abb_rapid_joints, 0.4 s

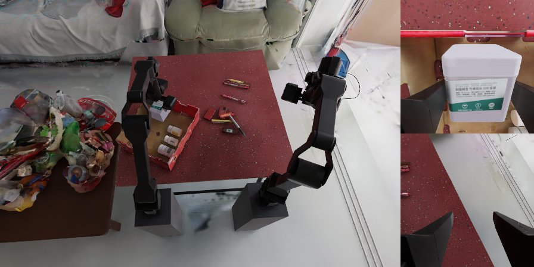R joints -27 81 78 -57 0 0, 308 -386 221, 45 -23 -86, -45 -89 1, 50. L joints -2 129 112 -73 1 26, 436 208 74, 0 -2 -100, -48 -88 2, 64. Camera -174 43 879, 49 -2 -87, -6 -100 -1
T_ROB_R: MoveAbsJ [-26.6,80.6,78.0,-56.9,0.5,-0.3], vmax, fine, tool0;
T_ROB_R: g_MoveTo 50.3;
T_ROB_L: MoveAbsJ [-2.2,128.7,112.2,-73.5,1.2,26.2], vmax, fine, tool0;
T_ROB_L: g_MoveTo 63.6;

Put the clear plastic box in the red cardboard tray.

T_ROB_R: g_MoveTo 50.9;
T_ROB_L: MoveAbsJ [-2.5,129.2,110.2,-71.4,0.7,26.0], vmax, fine, tool0;
T_ROB_L: g_MoveTo 78.8;
